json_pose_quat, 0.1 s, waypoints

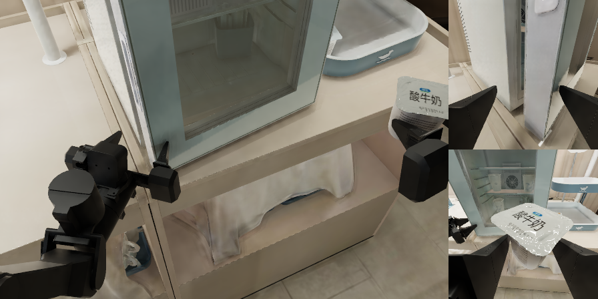R 247 -319 261, 96 6 -29, 7 -100 1, 52. L 500 -19 93, 75 -66 -3, -66 -75 2, 86. Camera 41 38 615, 57 -27 -77, -42 -91 0
{"right": {"position": [0.247, -0.319, 0.261], "rotation": [0.017, -0.802, -0.028, -0.596], "gripper": 0.052}, "left": {"position": [0.500, -0.019, 0.093], "rotation": [0.252, 0.672, -0.248, 0.650], "gripper": 0.086}}

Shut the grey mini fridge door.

{"right": {"position": [0.248, -0.326, 0.260], "rotation": [0.006, -0.803, -0.018, -0.596], "gripper": 0.048}, "left": {"position": [0.511, -0.015, 0.094], "rotation": [0.248, 0.673, -0.244, 0.653]}}
